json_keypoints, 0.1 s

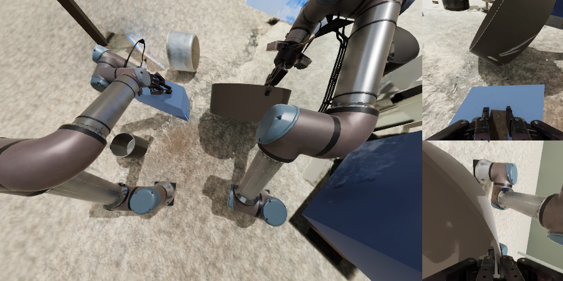R 489 -221 396, -78 41 -47, -52 -2 85, 6. L 606 277 237, 0 -70 -71, -100 0 0, 27. Camera 152 -31 837, 25 5 -97, 6 -100 -4
{"right": {"points": [583.2, -270.6, 451.4, 495.7, -221.0, 384.6, 482.4, -221.6, 406.5]}, "left": {"points": [605.6, 360.7, 322.8, 582.6, 276.5, 237.2, 629.2, 276.6, 237.3]}}

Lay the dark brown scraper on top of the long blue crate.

{"right": {"points": [585.0, -270.7, 448.2, 496.3, -221.0, 383.8, 485.9, -221.4, 400.9]}, "left": {"points": [605.7, 360.6, 318.8, 595.9, 276.5, 233.1, 616.0, 276.6, 233.2]}}
